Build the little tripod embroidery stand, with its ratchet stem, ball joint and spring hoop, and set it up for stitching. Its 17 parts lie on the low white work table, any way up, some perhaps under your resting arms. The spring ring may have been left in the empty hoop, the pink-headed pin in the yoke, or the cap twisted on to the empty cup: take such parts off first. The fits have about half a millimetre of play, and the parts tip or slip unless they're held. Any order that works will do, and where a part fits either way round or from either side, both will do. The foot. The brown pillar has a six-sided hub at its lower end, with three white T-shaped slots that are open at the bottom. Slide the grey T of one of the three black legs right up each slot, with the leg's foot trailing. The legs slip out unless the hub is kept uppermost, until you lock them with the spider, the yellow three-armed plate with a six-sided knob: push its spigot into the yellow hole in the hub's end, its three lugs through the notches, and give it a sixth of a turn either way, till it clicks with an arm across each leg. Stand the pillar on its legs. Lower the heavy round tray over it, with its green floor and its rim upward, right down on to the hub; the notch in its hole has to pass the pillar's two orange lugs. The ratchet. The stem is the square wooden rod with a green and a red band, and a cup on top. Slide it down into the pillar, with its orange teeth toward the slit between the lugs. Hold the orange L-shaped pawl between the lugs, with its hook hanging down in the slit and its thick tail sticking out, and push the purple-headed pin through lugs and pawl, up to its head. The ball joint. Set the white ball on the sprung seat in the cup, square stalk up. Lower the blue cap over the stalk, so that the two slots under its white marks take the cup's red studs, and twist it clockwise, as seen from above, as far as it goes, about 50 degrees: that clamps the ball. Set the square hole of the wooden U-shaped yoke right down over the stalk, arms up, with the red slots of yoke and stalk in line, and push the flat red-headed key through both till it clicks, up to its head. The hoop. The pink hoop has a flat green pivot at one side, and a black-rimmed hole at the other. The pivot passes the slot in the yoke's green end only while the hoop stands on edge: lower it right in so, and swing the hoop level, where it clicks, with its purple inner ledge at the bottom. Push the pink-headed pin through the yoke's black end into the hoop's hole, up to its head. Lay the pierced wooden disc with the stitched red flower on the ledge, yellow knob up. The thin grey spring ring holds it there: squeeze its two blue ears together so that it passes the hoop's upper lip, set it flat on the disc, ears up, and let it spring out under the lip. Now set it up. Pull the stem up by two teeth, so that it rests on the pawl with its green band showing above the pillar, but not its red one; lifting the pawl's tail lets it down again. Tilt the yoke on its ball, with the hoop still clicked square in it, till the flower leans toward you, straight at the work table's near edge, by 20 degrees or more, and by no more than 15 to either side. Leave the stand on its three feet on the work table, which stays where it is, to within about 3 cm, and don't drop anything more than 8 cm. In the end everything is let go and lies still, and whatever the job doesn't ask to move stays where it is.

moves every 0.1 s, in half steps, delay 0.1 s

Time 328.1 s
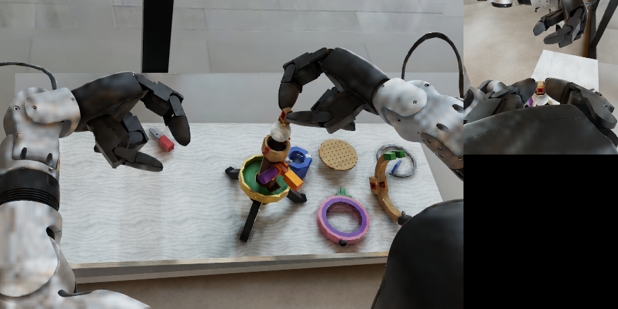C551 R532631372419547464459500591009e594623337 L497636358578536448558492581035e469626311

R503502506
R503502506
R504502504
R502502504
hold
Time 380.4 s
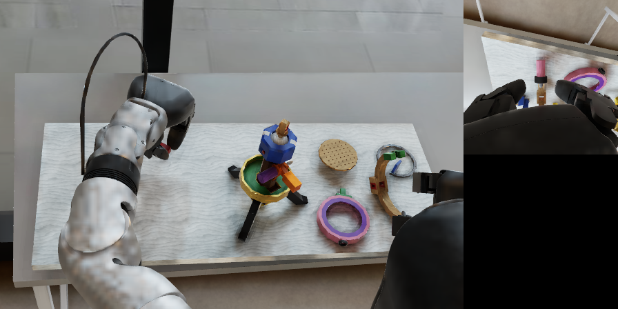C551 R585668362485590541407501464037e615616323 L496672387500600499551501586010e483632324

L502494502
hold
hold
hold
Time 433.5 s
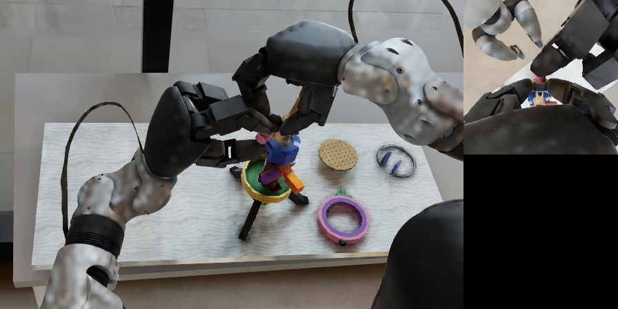C551 R526623362485596475414500551018e586605338 L522625357597506523508400495020e479645312

L504496498504502498483
L504498498502502500492
L502498498502502500492
L502498498500502500492
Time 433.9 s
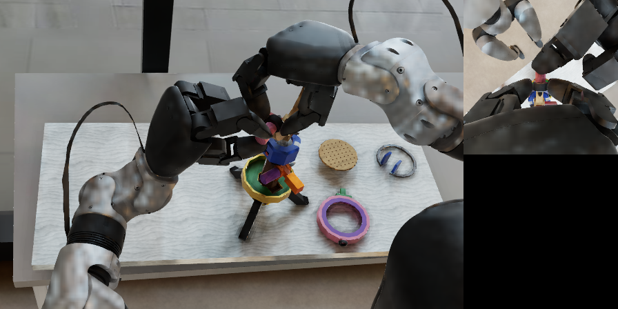C551 R526623362485596475414500551018e587605338 L522625357597505523507400494011e479645312

hold
hold
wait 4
L499500494
L495500491
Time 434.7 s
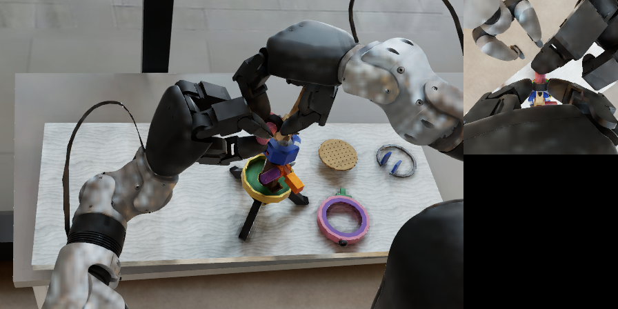C551 R526623362485596475414500551018e587605338 L523625357597506523507400494011e479645312

L490500483
L486502479
L488500481
L487500485
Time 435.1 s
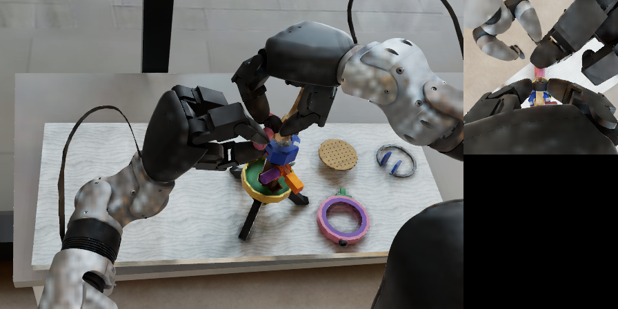C551 R526624362486596474414501551018e586605338 L521625355597506522507400494011e477646310

L487500485
L486500483
L485500485
L483500490
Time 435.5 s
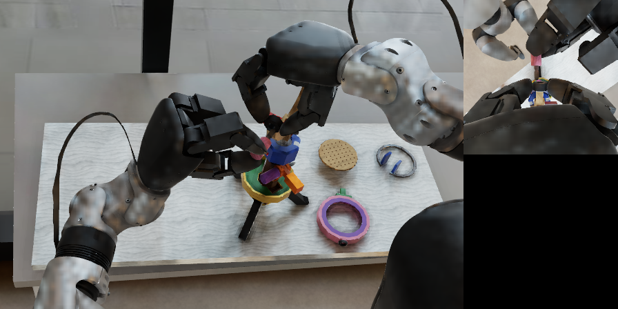C551 R526624362485596475414500552018e586605338 L520625351598506520507400493011e476646307

L482500494498494500493
L486500499498494498493
L488500503498494498493
L489500507498494498493
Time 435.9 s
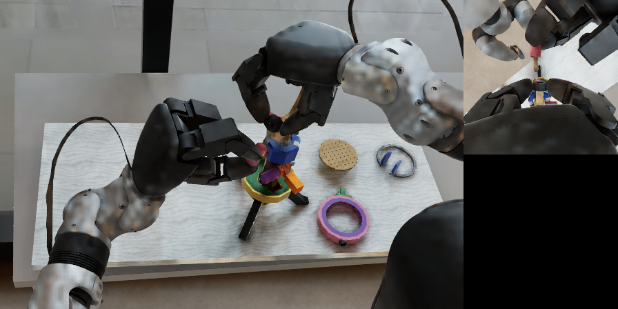C551 R526624362485596475414500552018e586605338 L520625350598506520507401493011e475646306

L491502507498494498493
L491502507498494500493
L491502507498494500493
L491502507
L493502505
L496500502
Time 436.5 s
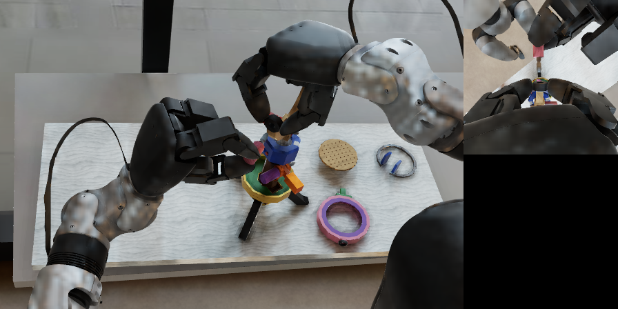C551 R526623362485596475414500552018e586605338 L519625350597506522507400494011e475646306

hold
hold
hold
hold
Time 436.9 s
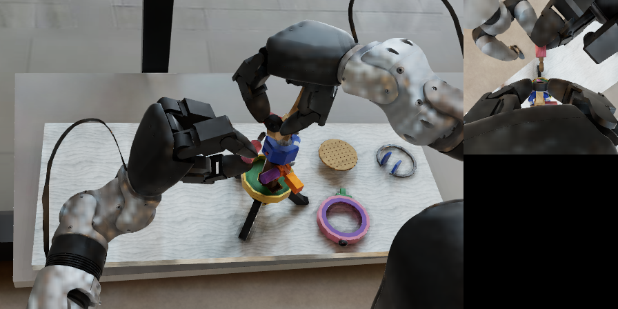C551 R526623362485596475414500552018e586605338 L518625350597506522507400494011e475646305

hold
R500500500500500500525
R502500502500500500525
R502488504500500500518
R503478506500500500513
R505464509500500500510
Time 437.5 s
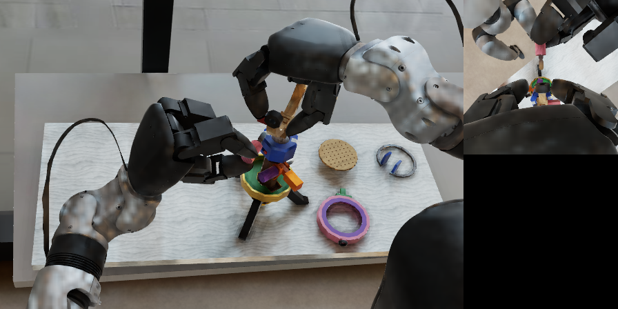C551 R527622363485596475415500552030e587604338 L518625350597506522507400494011e474645305

R505456507500498500508
R518458506496498500496 L498494504499496510493
R528464505492498497495 L493490507498492520493
R550480499484498495500 L491496509497488528493
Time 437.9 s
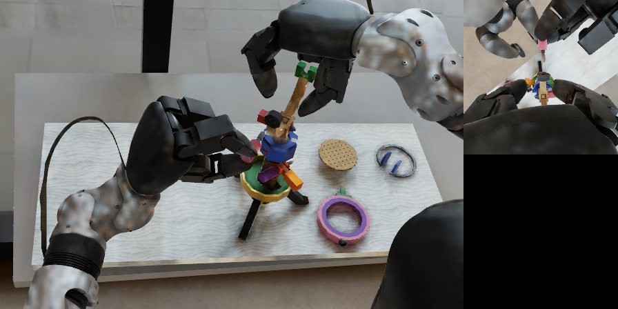C551 R530615365486596474415502552032e588601336 L517624351596511525513401495011e473644305

R567490492481498492500 L493506509495488532493
R557498489483496492500 L495510508496490526493
R556510485481496492500 L495514508496490524493
R562518484477496492500 L495518508498490524493
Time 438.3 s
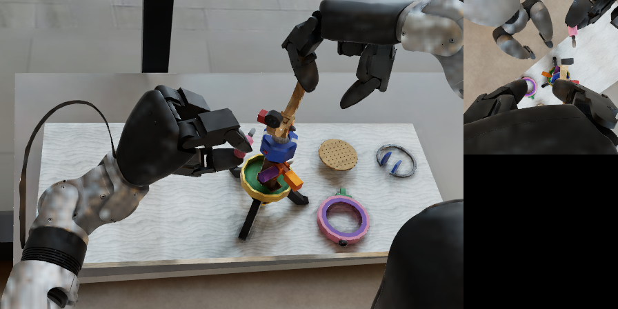C551 R541613364491594466415510552031e594600334 L516625352591528530530405498011e469639303

R568520482477496490500 L493520507498490526493
R564522480477494490500 L493524509497488528493
R568526480477494490500 L491526509497488528493
R566526482477496492500 L491526509497488528493
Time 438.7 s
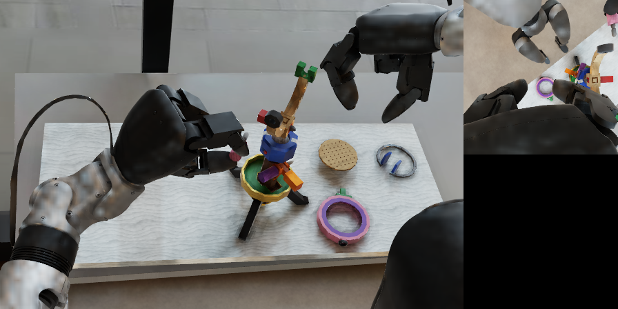C551 R554617362496589454416522550031e600602331 L515629353584542535544410502011e468636301

R566528480477494490500 L489526509499488528493
R566530480477494490500 L489526511499488530493
R564530482477494492500 L489526511499488528493
R564530482477496492500 L489528511497486530493
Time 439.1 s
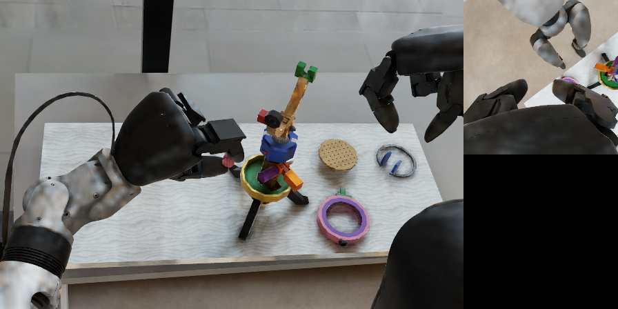C551 R567622360502583444418534546031e606604328 L514633355573556539558419506011e466634299

R566532480477496492500 L489530511499486530493
R560528481479496492500 L489528511499488528493
R552524485480494494500 L487534513499486532493
R549522486482496494500 L485540513497484538493
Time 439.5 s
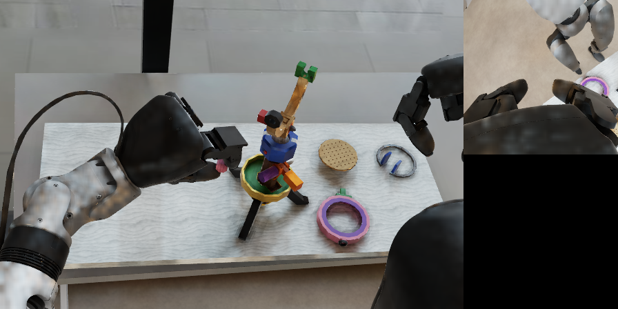C551 R578626358507575434420543541031e610606326 L512638356560568543571430512011e465632298

R531514491488498497500 L485546513496482542493
R513506493494498499500 L485550515496482542493
R498502496 L483552514498482542493
R496502496 L482554516498480542493
